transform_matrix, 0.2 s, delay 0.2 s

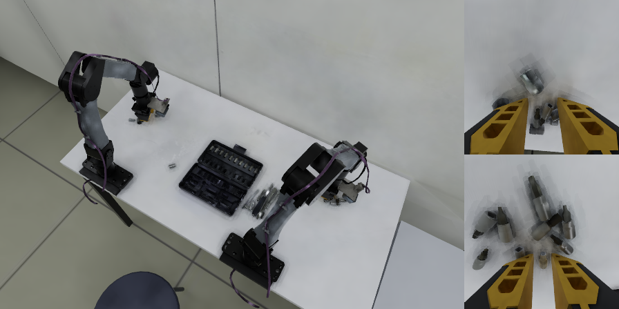R 339 -422 13, -4 2 -100, -100 -2 4, 21. L 290 346 12, -1 -2 -100, -96 -27 1, 36. Camera -239 -376 1035, 45 27 -85, 51 -86 0
right matrix: 0.019 -0.999 -0.045 0.339 -1.000 -0.020 0.020 -0.422 -0.021 0.044 -0.999 0.013; gripper: 0.021
left matrix: 0.274 -0.962 -0.006 0.290 -0.962 -0.274 -0.016 0.346 0.014 0.010 -1.000 0.012; gripper: 0.036

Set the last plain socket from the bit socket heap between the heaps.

right matrix: 0.018 -0.997 -0.078 0.333 -0.999 -0.021 0.031 -0.420 -0.032 0.078 -0.996 0.005; gripper: 0.006
left matrix: 0.265 -0.964 -0.033 0.283 -0.964 -0.265 -0.002 0.350 -0.007 0.032 -0.999 0.007; gripper: 0.008
